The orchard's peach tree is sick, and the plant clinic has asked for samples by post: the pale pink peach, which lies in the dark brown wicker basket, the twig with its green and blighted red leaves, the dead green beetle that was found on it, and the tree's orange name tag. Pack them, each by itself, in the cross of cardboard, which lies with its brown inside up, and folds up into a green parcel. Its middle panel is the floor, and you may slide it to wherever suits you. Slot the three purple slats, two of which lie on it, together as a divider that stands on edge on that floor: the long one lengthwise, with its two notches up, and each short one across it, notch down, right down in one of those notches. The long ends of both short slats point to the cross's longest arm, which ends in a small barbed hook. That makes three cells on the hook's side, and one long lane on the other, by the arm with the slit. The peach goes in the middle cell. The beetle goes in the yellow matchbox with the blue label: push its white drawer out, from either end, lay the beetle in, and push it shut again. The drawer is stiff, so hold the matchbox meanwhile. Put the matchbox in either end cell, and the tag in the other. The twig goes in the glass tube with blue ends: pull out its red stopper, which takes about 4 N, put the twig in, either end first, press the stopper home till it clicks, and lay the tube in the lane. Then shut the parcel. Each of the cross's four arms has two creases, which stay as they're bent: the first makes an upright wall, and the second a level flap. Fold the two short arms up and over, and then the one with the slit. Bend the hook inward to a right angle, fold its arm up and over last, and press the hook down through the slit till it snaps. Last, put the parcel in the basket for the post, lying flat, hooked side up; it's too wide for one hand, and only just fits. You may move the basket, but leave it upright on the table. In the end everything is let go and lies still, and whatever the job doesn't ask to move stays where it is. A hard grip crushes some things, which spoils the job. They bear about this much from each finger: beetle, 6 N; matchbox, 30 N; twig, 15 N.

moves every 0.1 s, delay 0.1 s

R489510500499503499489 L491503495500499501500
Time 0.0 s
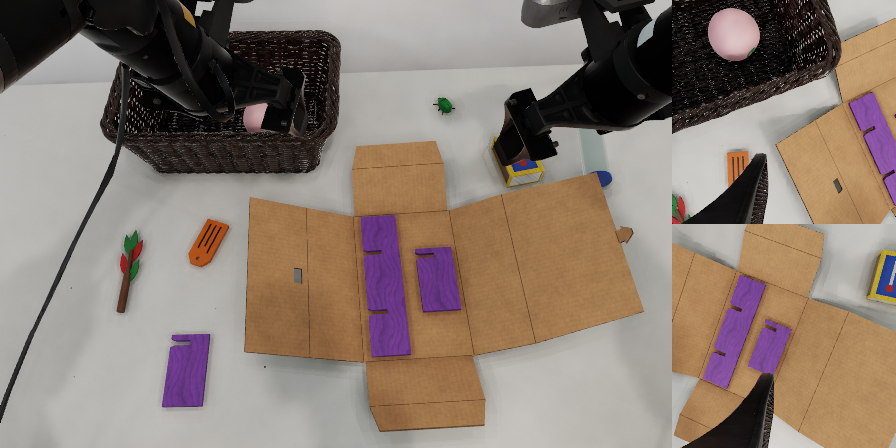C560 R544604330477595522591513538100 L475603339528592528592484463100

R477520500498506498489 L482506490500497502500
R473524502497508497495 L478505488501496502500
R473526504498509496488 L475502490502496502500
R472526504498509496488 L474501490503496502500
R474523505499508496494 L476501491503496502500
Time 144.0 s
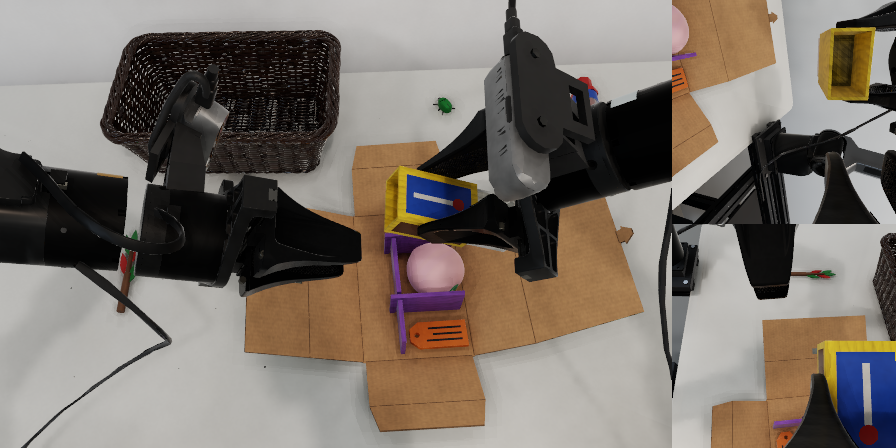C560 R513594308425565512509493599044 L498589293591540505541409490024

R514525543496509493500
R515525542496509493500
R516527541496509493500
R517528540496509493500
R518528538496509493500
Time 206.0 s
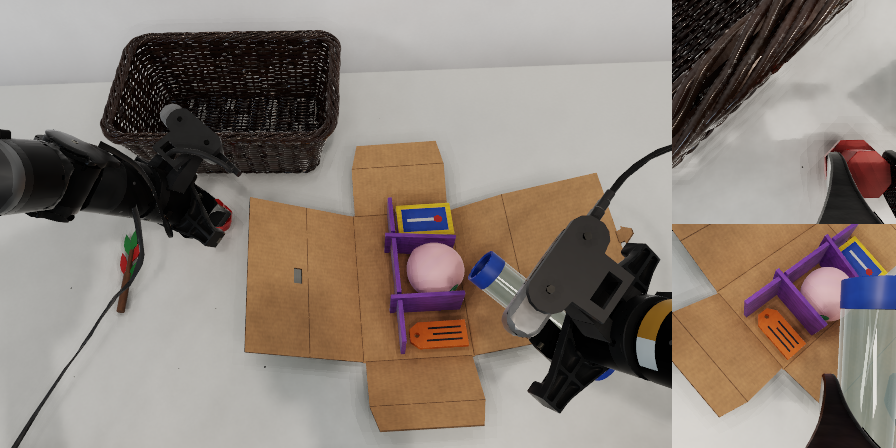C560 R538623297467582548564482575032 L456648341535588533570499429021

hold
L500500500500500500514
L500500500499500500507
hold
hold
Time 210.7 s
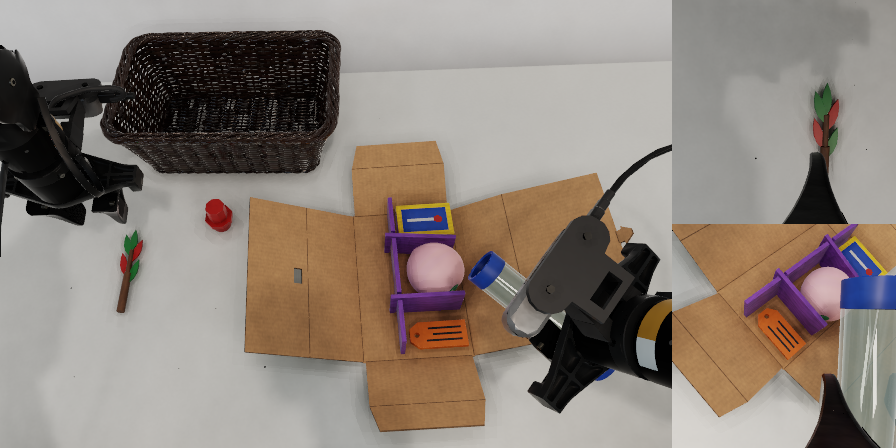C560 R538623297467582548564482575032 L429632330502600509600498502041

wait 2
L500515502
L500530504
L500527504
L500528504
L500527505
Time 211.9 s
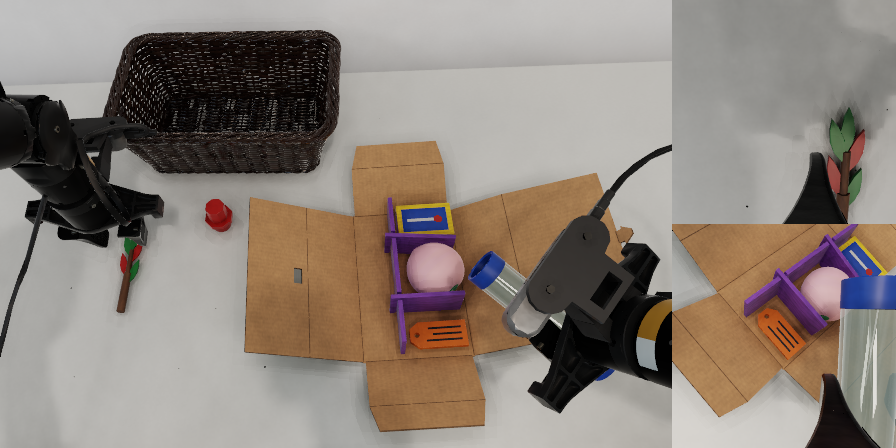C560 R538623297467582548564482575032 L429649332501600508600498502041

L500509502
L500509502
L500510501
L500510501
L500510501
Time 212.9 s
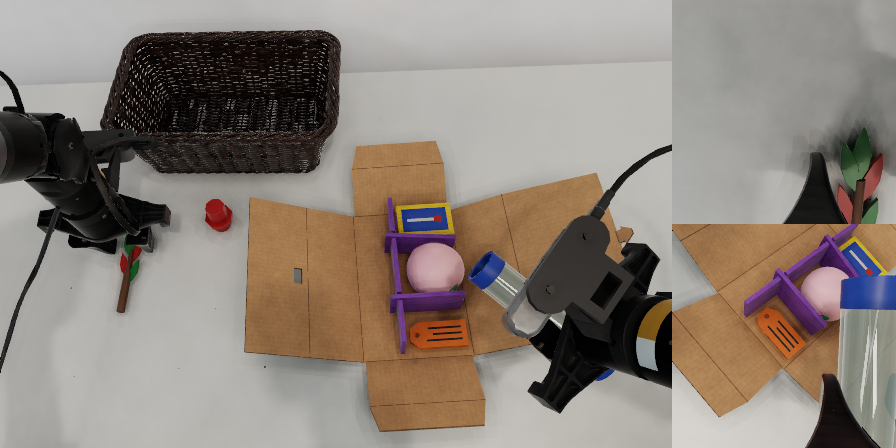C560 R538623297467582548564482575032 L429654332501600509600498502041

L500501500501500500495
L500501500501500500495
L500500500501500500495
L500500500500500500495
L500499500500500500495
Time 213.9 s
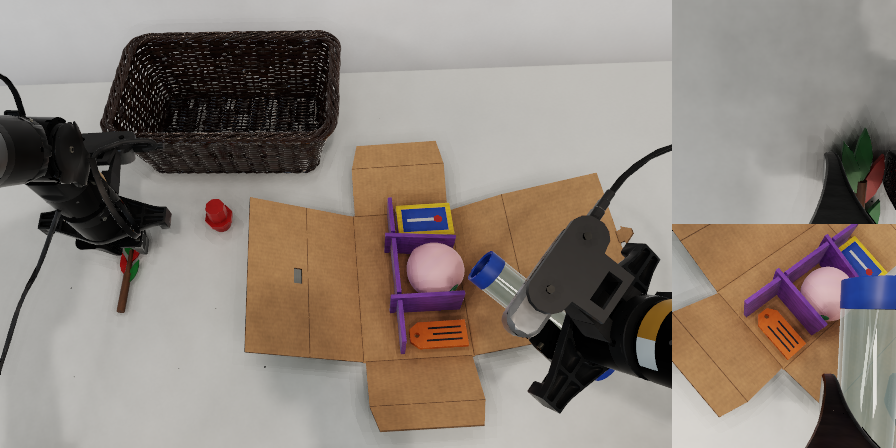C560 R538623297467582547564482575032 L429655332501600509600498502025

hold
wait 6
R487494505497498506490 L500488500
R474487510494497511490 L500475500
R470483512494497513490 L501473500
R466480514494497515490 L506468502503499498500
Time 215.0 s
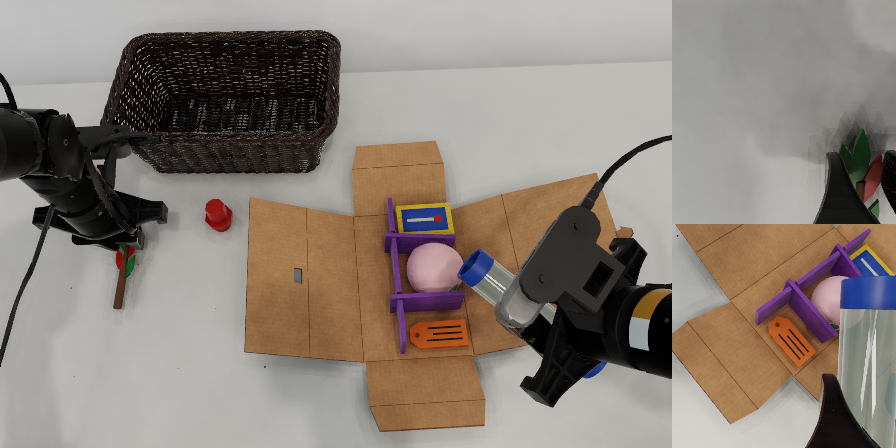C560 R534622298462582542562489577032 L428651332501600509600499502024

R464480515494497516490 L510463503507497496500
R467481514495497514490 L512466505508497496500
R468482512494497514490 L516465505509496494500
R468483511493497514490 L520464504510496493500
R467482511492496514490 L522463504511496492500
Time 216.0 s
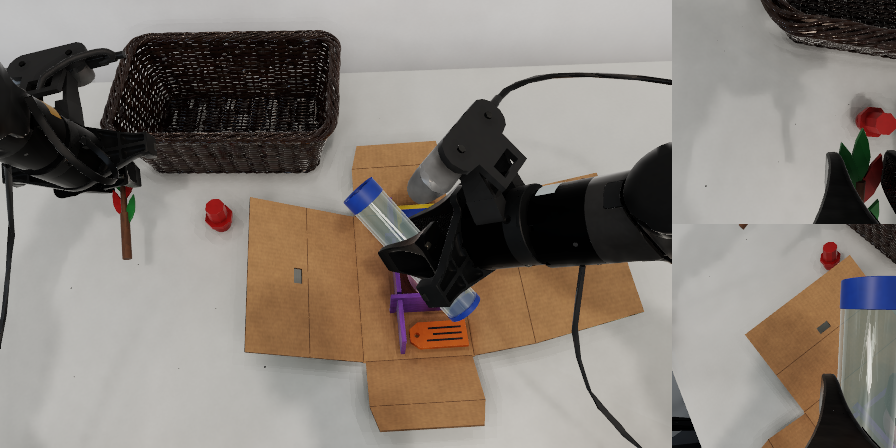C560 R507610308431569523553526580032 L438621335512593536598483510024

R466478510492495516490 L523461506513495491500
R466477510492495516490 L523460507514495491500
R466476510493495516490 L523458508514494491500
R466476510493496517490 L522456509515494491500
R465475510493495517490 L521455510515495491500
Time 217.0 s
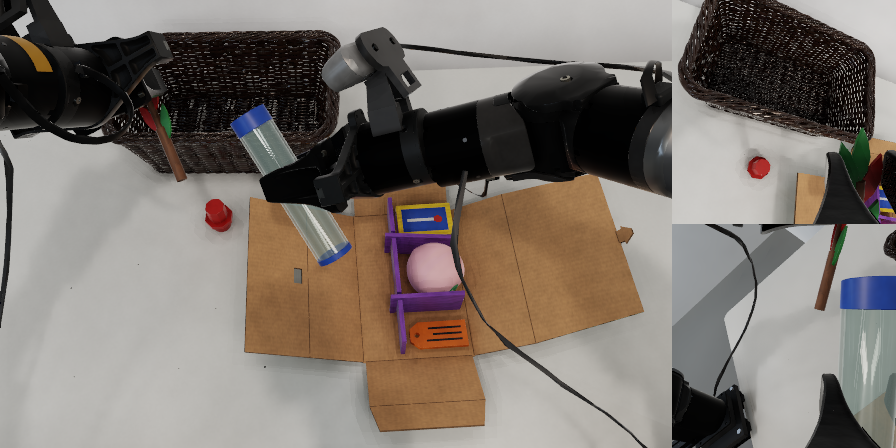C560 R482600318410543505533558574032 L455590337522571567590459515024

R496489497501497504490 L515466507512497494500
R496489497500498504490 L513470506510498495500
R496490497501498504490 L512472506509499495500
R497491498500498503490 L512473505509499495500
R498493499 L511475505509499496500
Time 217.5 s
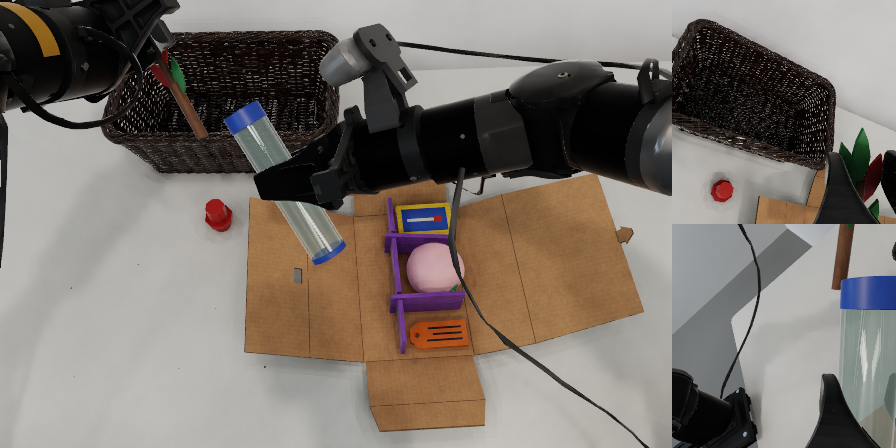C560 R481598317409541504530559575032 L459580339522561576586451514024

R499496499 L510478504508499496500
L509480504507500497500
L509481503506501497500
L509482503506501497500
L509482503506501497500
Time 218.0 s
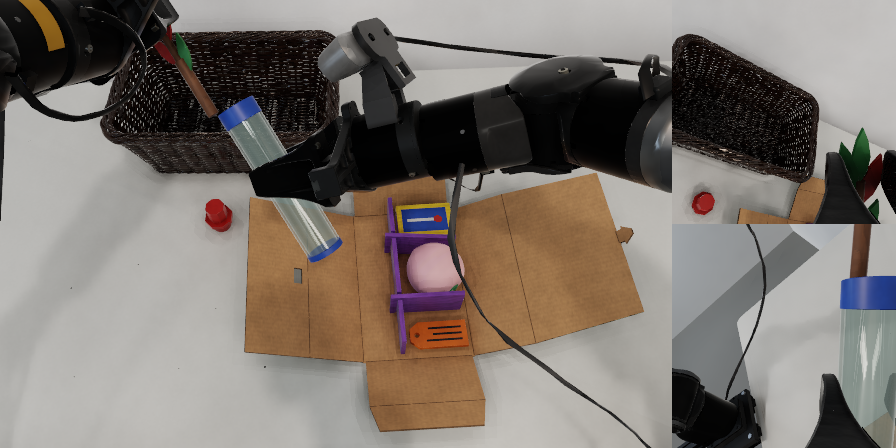C560 R481596317408540503528559575032 L461575340522556580584448514024

L509483503506500497500
L508485502505501498500
L506488502504501499500
L505490502504502499500
L505491502503502499500
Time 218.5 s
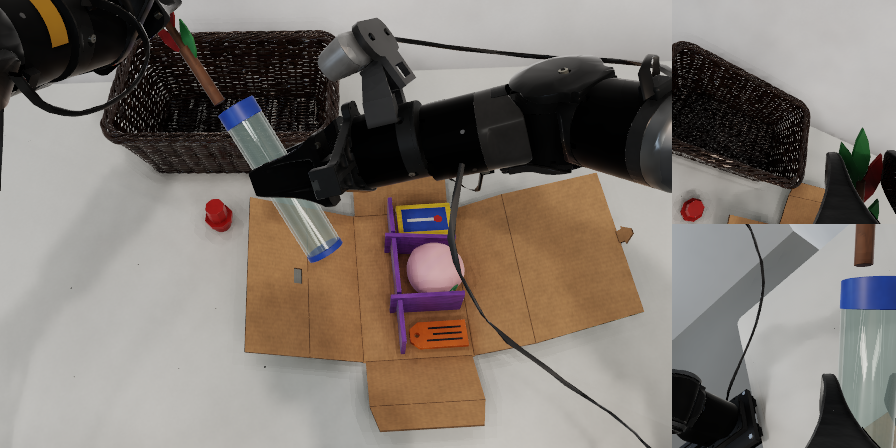C560 R481596317408540503528560575032 L462573340522553582583446513024

L505492502503502499500
L505492501503502499500
L504493501
L503495501
L502497500
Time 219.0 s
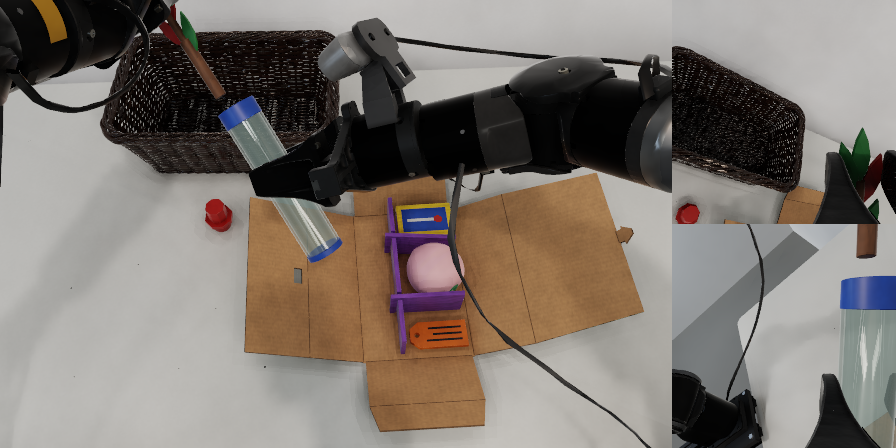C560 R481596317408540503528560575032 L463571340523551583583445511024

hold
hold
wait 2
L505505498499500500500
L510510497498501501500
L511515492
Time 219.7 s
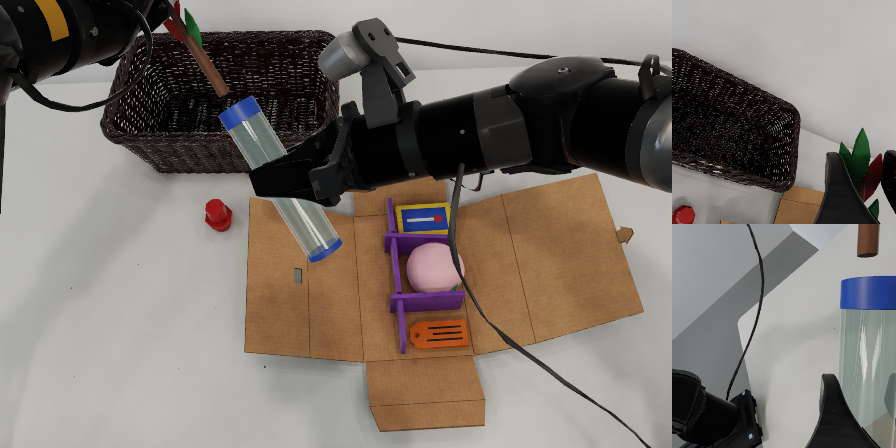C560 R481596317408540503528560575032 L465570340525550583583445509024

L510521488497500501500
L510524485497499501500
L509522484
L504515489
L502515490499498502500
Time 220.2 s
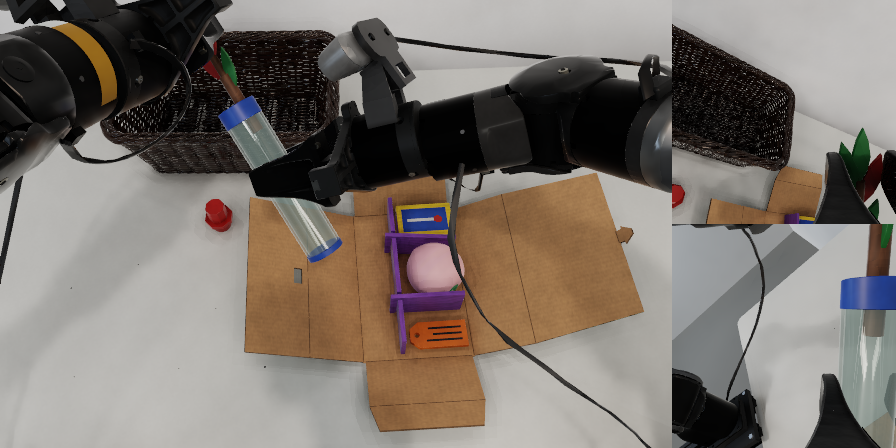C560 R481596317408540503528560575032 L471576335527552581582444509024

L502515490499498503500
L502516490499498502500
L499513494498497502500
L498511494498497502500
L499511494499498502500
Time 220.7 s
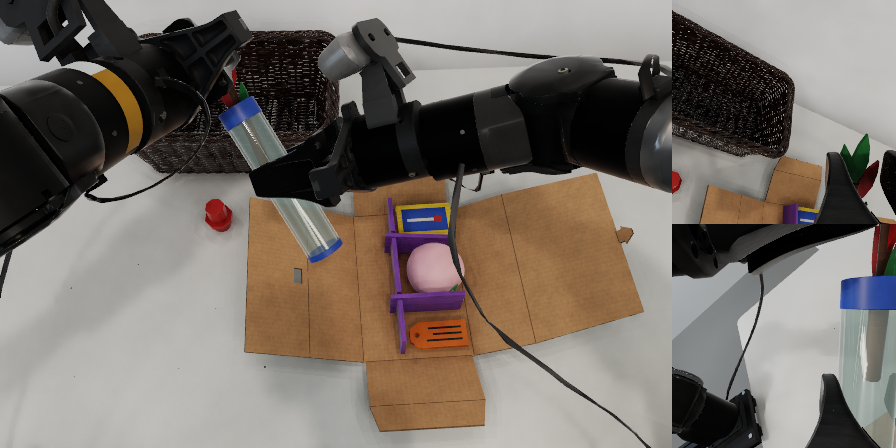C560 R481596317408540503528560575032 L473579331526551582583444509023

L499512494
L500512494
L500512494
L499511495
L498508497
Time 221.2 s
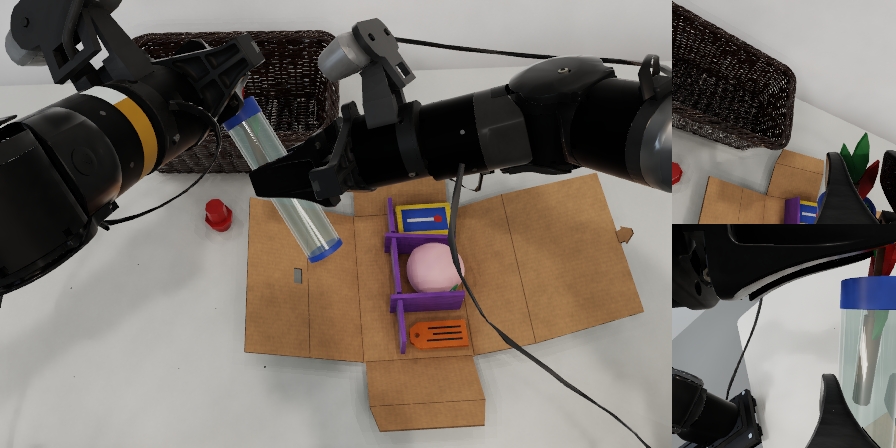C560 R481596317408540503528560575032 L475582329526552582583445509023

L496506498
L495505499499498502500
L495505500499498502500
L495505500499498502500
L495505500499498502500
L495505500
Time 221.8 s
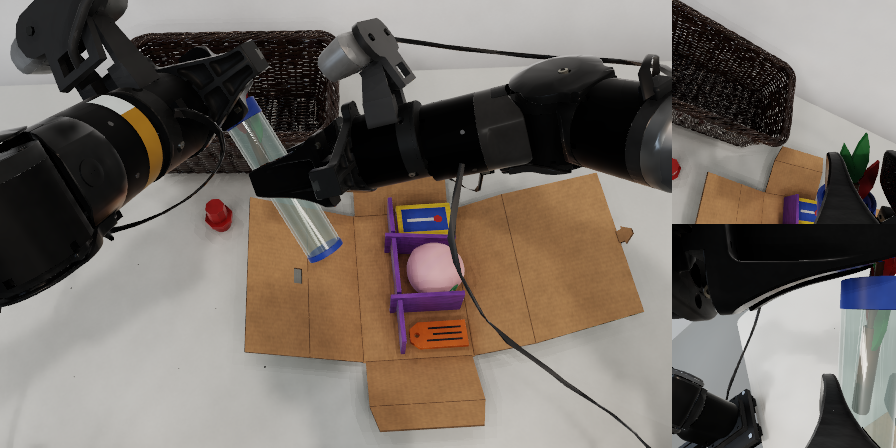C560 R481596317408540503528560575032 L475582328526552582582444509023

L496505500
L497504500
hold
hold
hold
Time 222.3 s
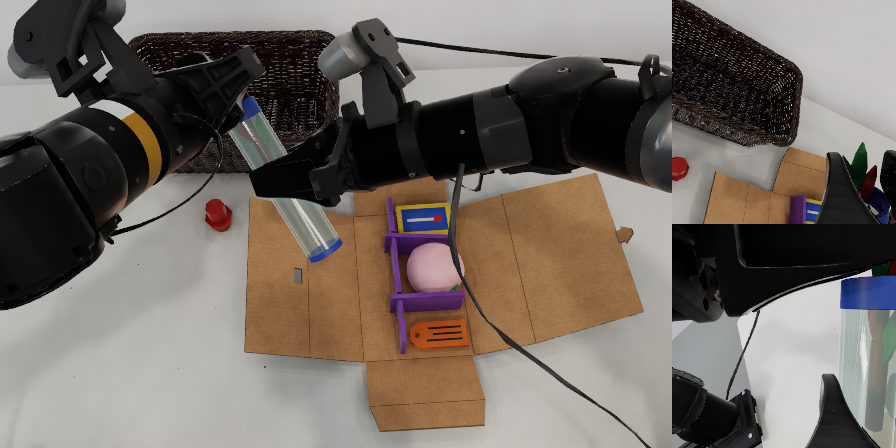C560 R481596317408540503528560575032 L474583328524552582583445511023

hold
L501500500500500500520
L500500500500500500520
L500500500500500500509
hold
hold
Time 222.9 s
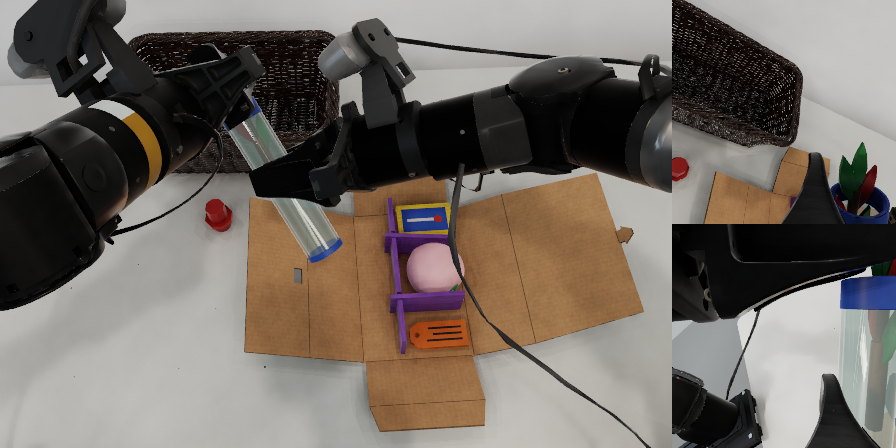C560 R481596317408540503528560575032 L474583328524552582583446511042

hold
L497494491
L494487482
L489490475499504502500
L485496472498507505500
L481509473497513509500
L478518474496517512500
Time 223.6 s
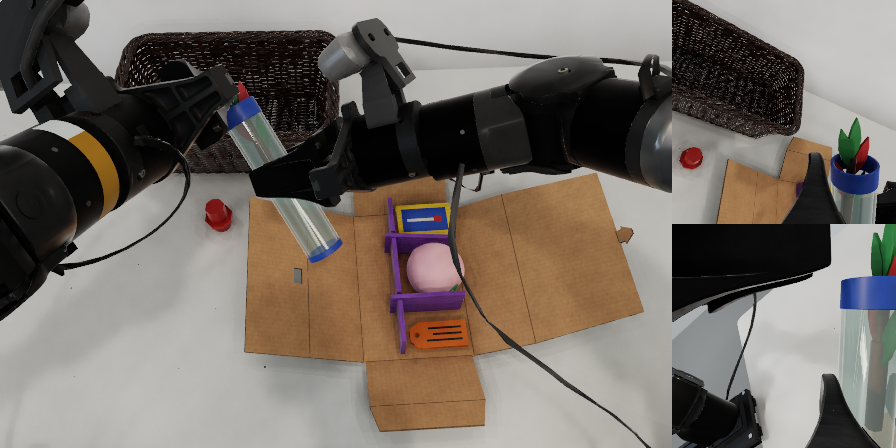C560 R481596317408540503528560575032 L470581320526554580586449507042

L478524478497520513500
L481524481498522513500
L483525486498522512500
L485526490498522512500
L487528497499522512500
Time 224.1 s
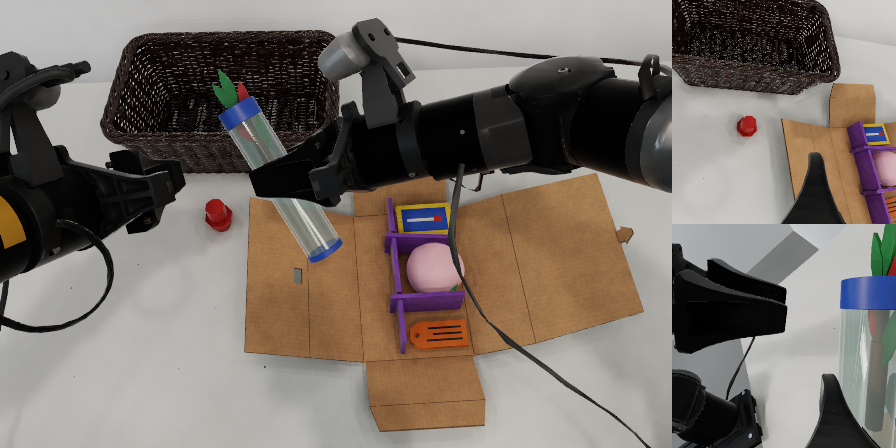C560 R481596317408540503528560575032 L459593312533567567593467487042

L489530503499522512500
L491534509498521512500
L493538514497520512500
L495529512498515508500
L496528515498513507500
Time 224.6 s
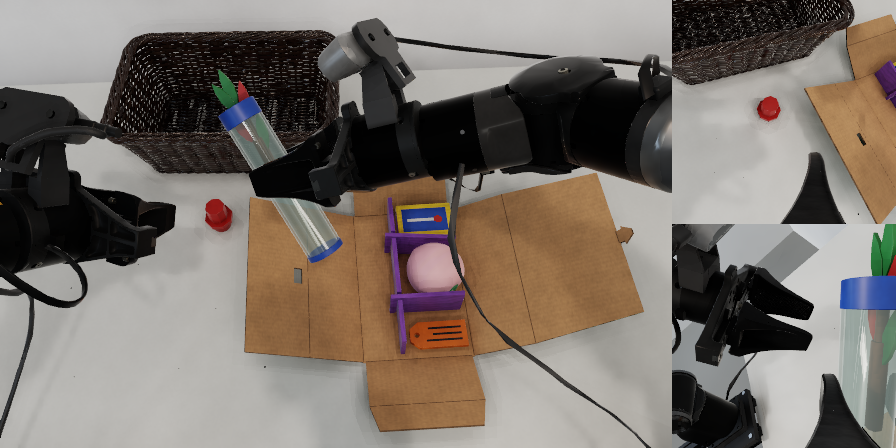C560 R481596317408540503528560575032 L454606314538575554590483460042

L497530519498513507500
L497529520499512507500
L497528526500512508500
L497527531501512508500
L496527532501511508500
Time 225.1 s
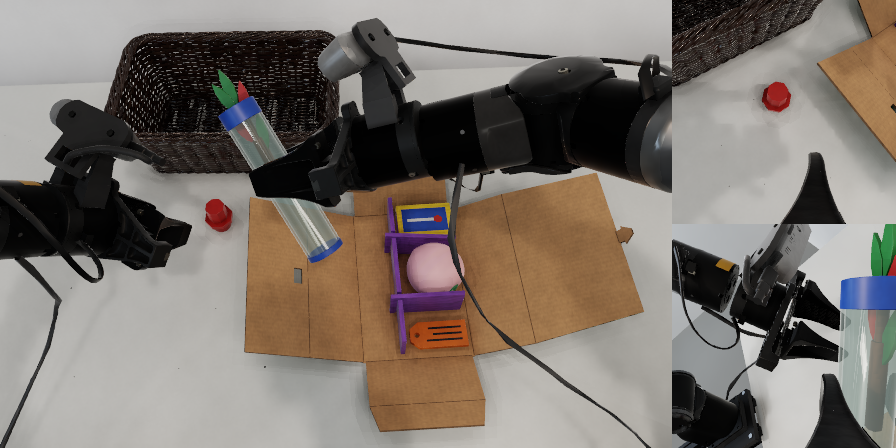C560 R481596317408540503528560575032 L453620320539583541582489444042

L497518525502507505500
L497514522502505504500
L498512521501504504500
L498512521501504504500
L498511519501503503500
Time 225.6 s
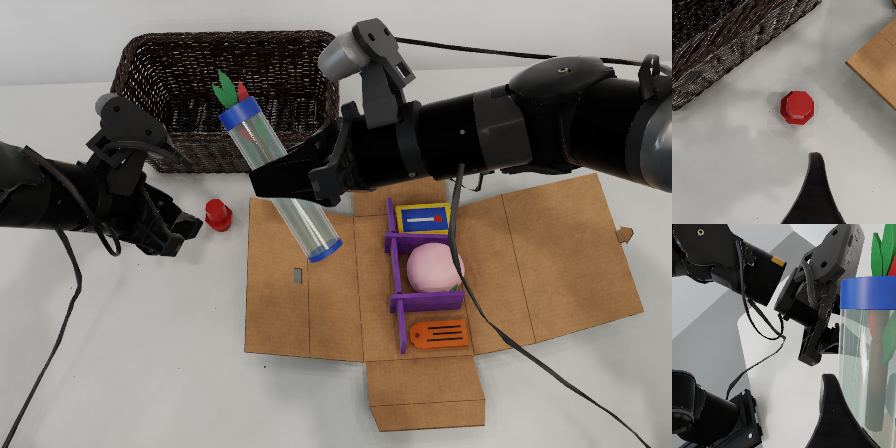C560 R481596317408540503528560575032 L452629328537586535575494434042

L498509516502503503500
L498507514502503502500
L499505513502502502500
L499504513502501501500
L499504512501501501500
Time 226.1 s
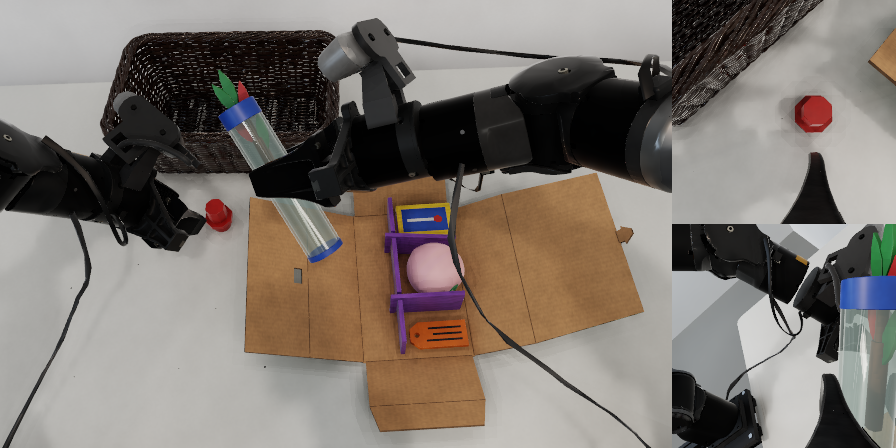C560 R481596317408540503528560575032 L452634332535588532571497430042

L499504512501501502500
L499502510
L500501507
L500499506
L500499506
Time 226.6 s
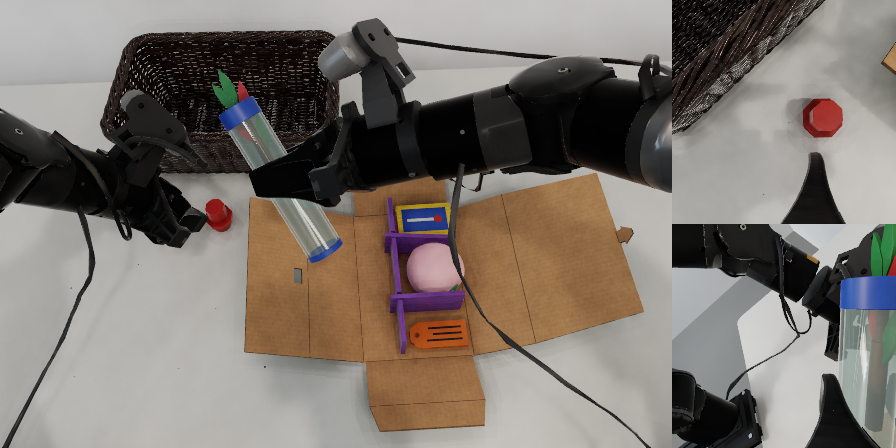C560 R481596317408540503528560575032 L451635333535588531570498429042

L499498506
L499498506
L499498505
L500499503
hold
hold
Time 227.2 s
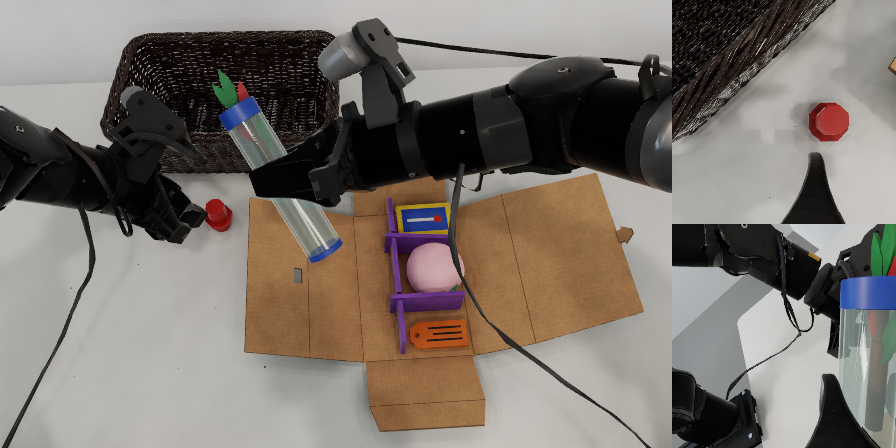C560 R481596317408540503528560575032 L451635335534588533570499429042

L505510505
L509518509
L510521510
L509518509
L507515508
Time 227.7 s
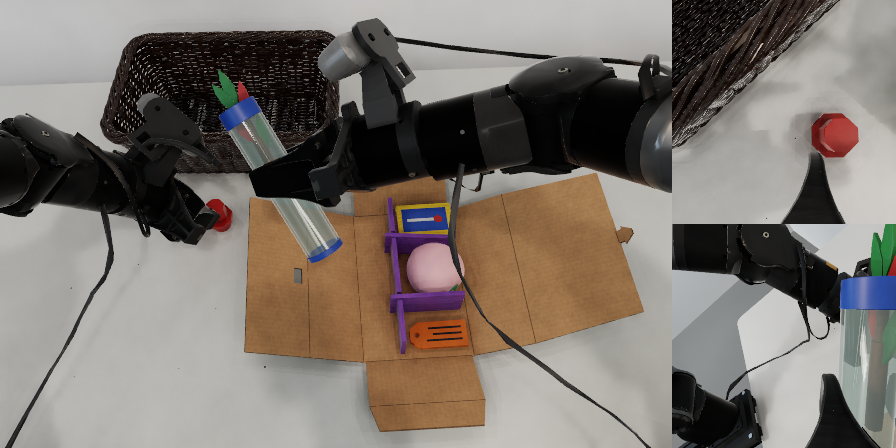C560 R481596317408540503528560575032 L454641337534588532571498429042

L506512507
L504508505
L504506504
L504506503
L504507503
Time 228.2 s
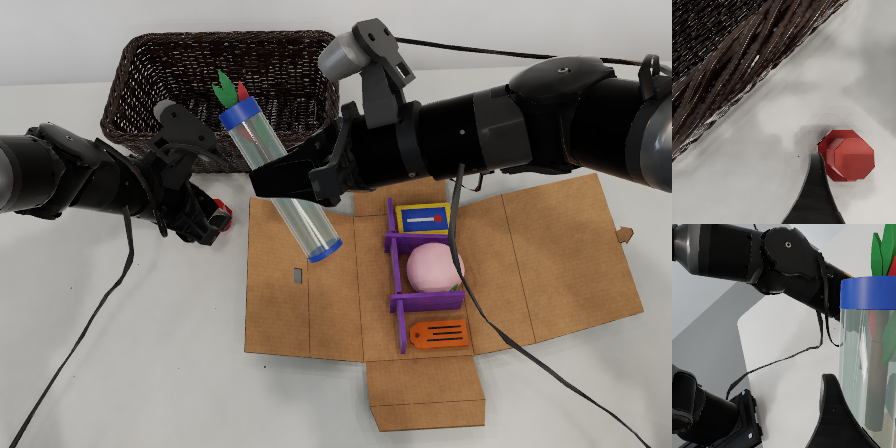C560 R481596317408540503528560575032 L456645339534588533571499430042

L504507503
L503507504
L503504503
L502502501
hold
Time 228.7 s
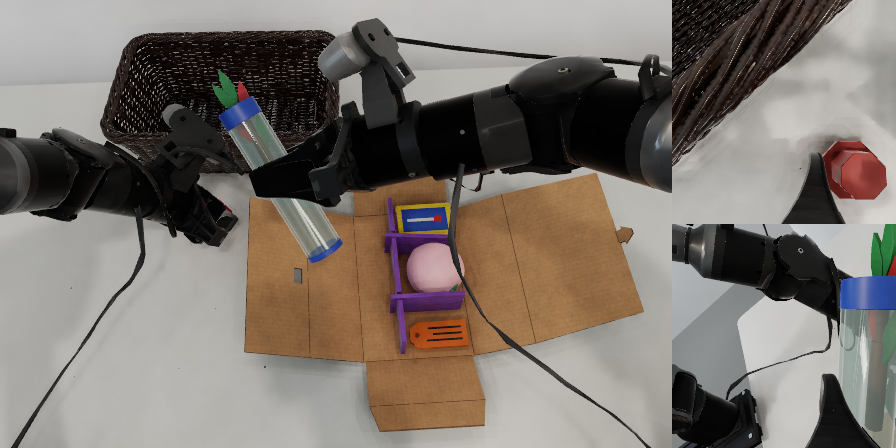C560 R481596317408540503528560575032 L457648341534588533571499430042

hold
hold
L500500499500500500492
L500500499500500500492
L500500499500500500485
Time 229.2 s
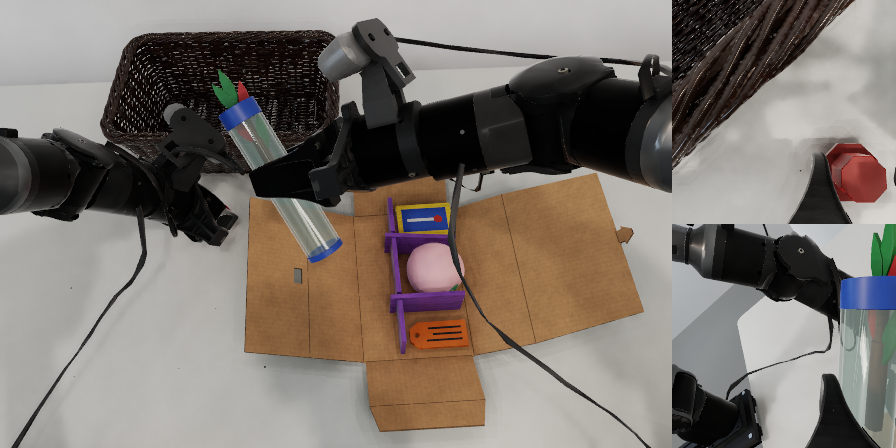C560 R481596317408540503528560575032 L457648341534588533571499430037

L500500499500500500485
L500500499500500500485
L500500499500500500490
L500500499499500500491
L500500499499500500492
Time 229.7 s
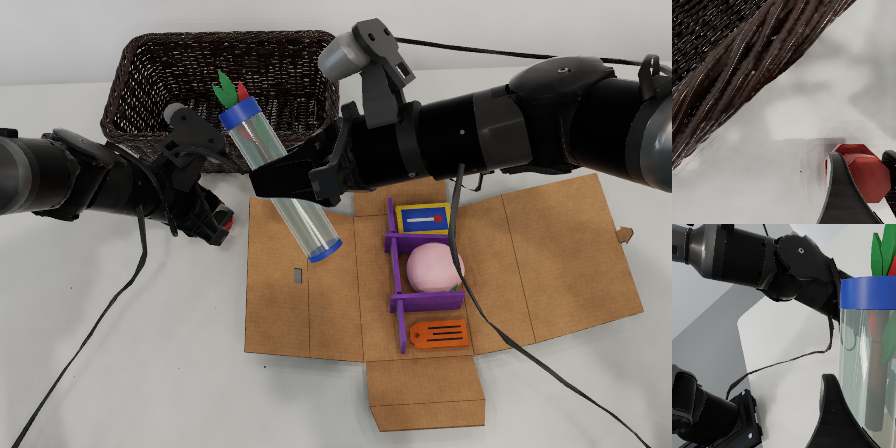C560 R481596317408540503528560575032 L457648341534588533571499430022

hold
hold
hold
hold
hold
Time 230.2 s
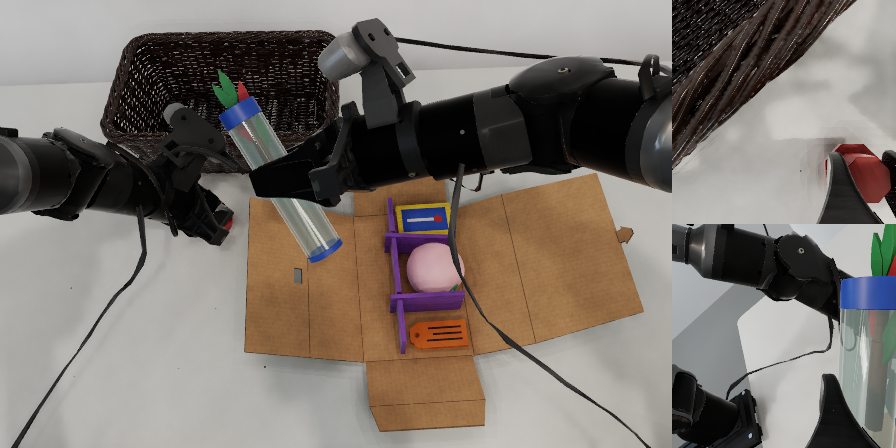C560 R481596317408540503528560575032 L457648341534588533571499430022

R507507498505496499490 L500485499
R514514495509491498490 L500470499500500499490
R513514494508491498490 L501470500
R514516495508490497490 L504465497500499495490
R515516495508490497490 L507462493499498492490
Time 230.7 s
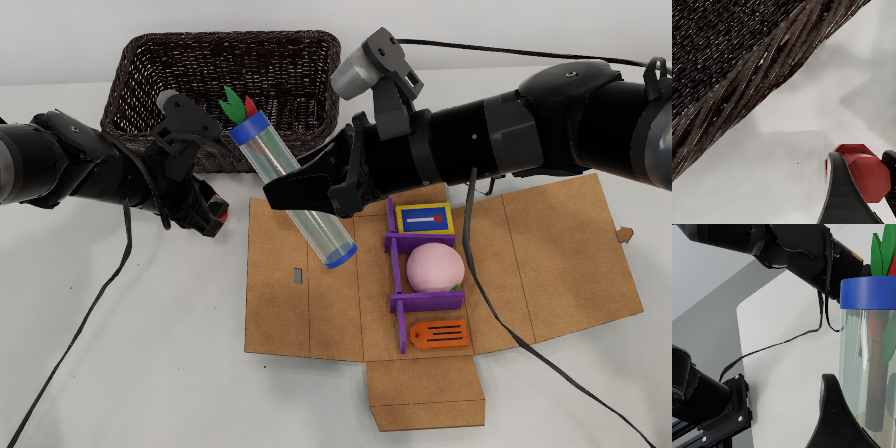C560 R483599315409541499523553581032 L457642340534588533571499430022

R516517494508489497490 L508457491499498490490
R517518494508489497490 L509455490499498489490
R517517493509489497490 L509454489498498489490
R517517493509489497490 L509453488498498489490
R512513495506492497490 L507466492499498492490
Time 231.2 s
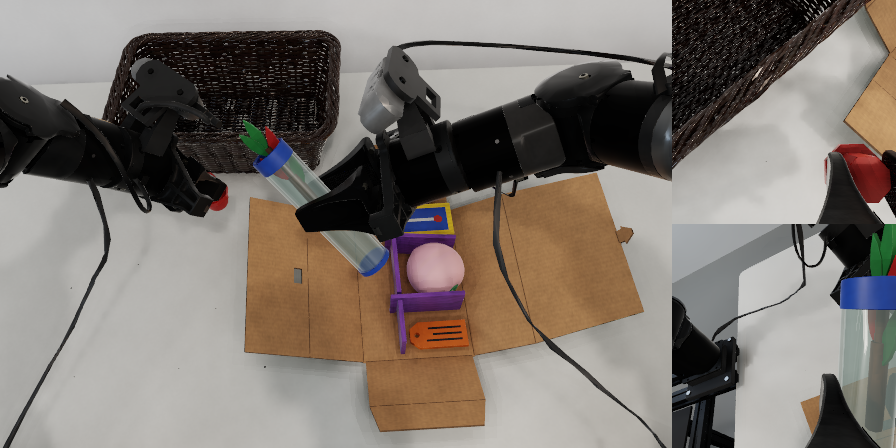C560 R489605313411545491512542590032 L460626336544584532572488432022

R512513495505492497490 L507467491498498491490
R514515494506491497490 L508464490498498490490
R516516494508490497490 L510456488498498487490
R513512495505492498490 L508466491499498490490
R513513495505492498490 L510466489499498488490
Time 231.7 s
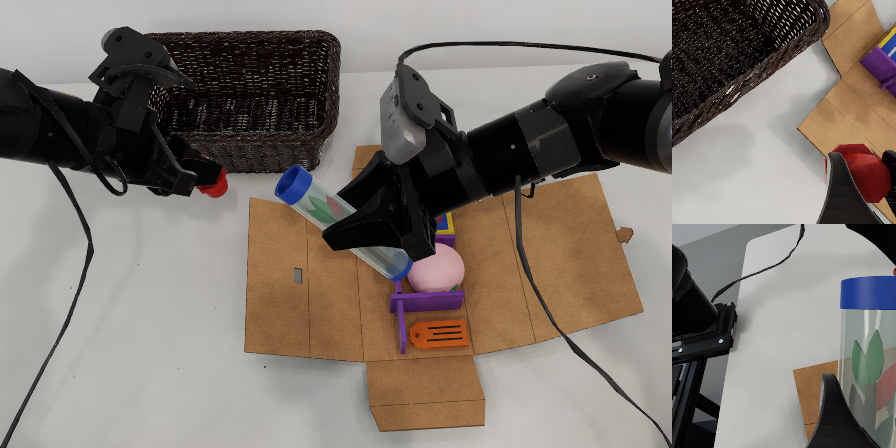C560 R494610311414549485502533595032 L462613332553580530572478434022

R515515494506491498490 L512462487498497486490
R516517494508490497490 L514457485497497484490
R512513494505492498490 L517455481497496481490
R508508496502496499490 L518456478497496479490
R504504497 L515467483497497483490
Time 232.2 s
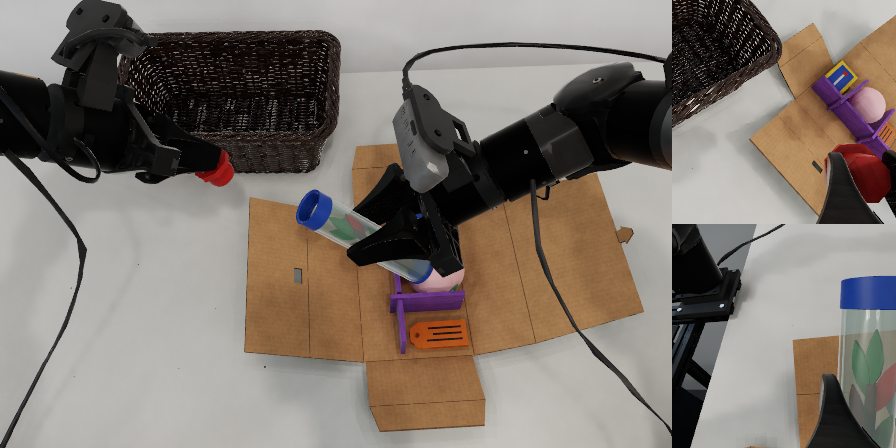C560 R498614310417552481492524597032 L467599326565570530569463438022

R503503498 L516475480496497481490
R503502498 L517478477495496478490
R503502499 L520481474495496476490
R502502499 L522484474496496476490
R501501499 L522494483499497483490
